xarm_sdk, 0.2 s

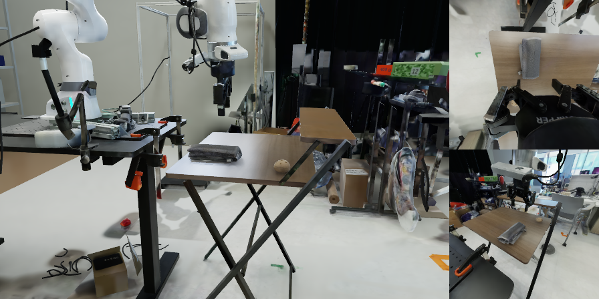R 591 -116 172, -1 17 -98, -2 98 17, 82. Camera 818 -1180 328, -20 95 -25, 98 21 0
arm.set_servo_cartesian([591.2, -116.1, 172.1, 170.0, -0.3, -179.0])
arm.set_gripper_position(791)

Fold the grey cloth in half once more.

arm.set_servo_cartesian([581.8, -126.7, 169.0, 171.9, 0.0, -180.4])
arm.set_gripper_position(787)
